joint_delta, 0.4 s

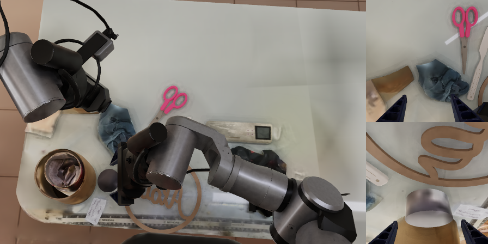R joints -57 -18 54 -94 -60 73 67, 286 147 42, -5 45 -89, -99 -11 0, 70. L joints -71 69 -49 -107 81 78 68, 443 173 189, 31 -20 -93, -56 -83 -1, 50. Camera 134 -23 1035, 29 2 -96, 6 -100 0

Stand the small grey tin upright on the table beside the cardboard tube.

R479409427373425581537501
